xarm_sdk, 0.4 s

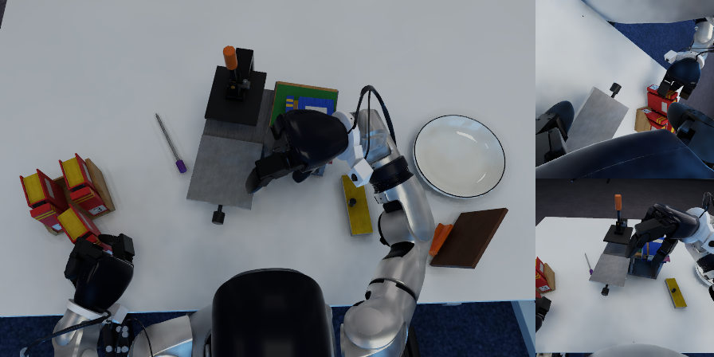R 228 -16 229, -36 54 -76, -38 66 64, 91, tips -19 28 129, -22 133 127, -49 43 59. L 170 298 92, 69 57 -44, 64 -77 0, 33, tips 8 61 127, 9 103 134, 46 40 57. Camera 1 0 849, 36 -1 -93, -2 -100 0
right.set_servo_cartesian([228.0, -15.6, 229.1, 139.9, -1.7, -148.5])
right.set_gripper_position(798)
right.move_thumb(-18.8, 28.1, 128.6)
right.move_index(-21.6, 133.1, 127.1)
right.move_middle(-49.1, 43.1, 59.4)
left.set_servo_cartesian([170.2, 297.9, 91.5, 179.5, -64.0, 40.0])
left.set_gripper_position(286)
left.move_thumb(8.0, 61.4, 126.7)
left.move_index(9.4, 102.5, 133.9)
left.move_middle(45.7, 40.0, 57.4)

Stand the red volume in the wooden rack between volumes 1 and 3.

right.set_servo_cartesian([228.0, -15.7, 229.0, 139.9, -1.7, -148.5])
right.set_gripper_position(850)
right.move_thumb(-18.7, 28.8, 128.7)
right.move_index(-21.5, 132.7, 127.2)
left.set_servo_cartesian([179.2, 304.0, 89.6, 179.0, -63.8, 40.8])
left.set_gripper_position(0)
left.move_index(9.5, 102.7, 134.0)
